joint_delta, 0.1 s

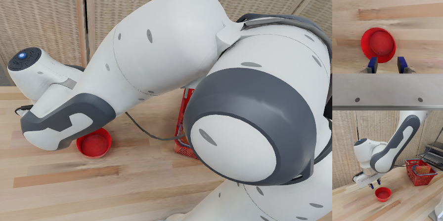R joints 18 10 27 -136 -18 134 105, 342 314 147, -1 -23 -97, 0 97 -23, 39. Camera -16 245 806, 51 -29 -81, -17 -96 24

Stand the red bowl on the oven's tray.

R515551487510456532542501
